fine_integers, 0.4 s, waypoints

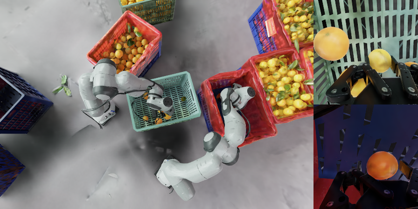R 734 -314 33, -3 22 -97, -95 31 10, 82. L 295 7 24, -9 8 -99, 63 78 0, 46. Camera 127 -99 1350, 13 12 -98, 66 -75 0
73368,-31407,3301,-17594,24540,2985,8234,29519,675,2425,-10083,-28623,-642,4630

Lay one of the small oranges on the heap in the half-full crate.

73224,-31459,3655,-17598,24577,3018,8367,29549,680,2713,-10076,-28629,-633,666
